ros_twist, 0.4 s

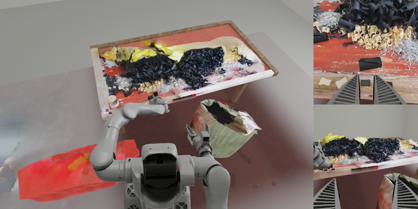R 349 -272 235, 93 -1 -36, -1 -100 0, 119. L 691 11 41, 65 21 -73, 31 -95 1, 31. Camera -194 24 1320, 55 -3 -83, -4 -100 1

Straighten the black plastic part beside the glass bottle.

right_twist: {linear: {x: 0.000, y: 0.000, z: 0.000}, angular: {x: 0.00, y: 0.00, z: 0.00}}
right_gripper: {position: 0.119}
left_twist: {linear: {x: -0.026, y: 0.076, z: 0.061}, angular: {x: 0.00, y: 0.02, z: 0.06}}
left_gripper: {position: 0.033}
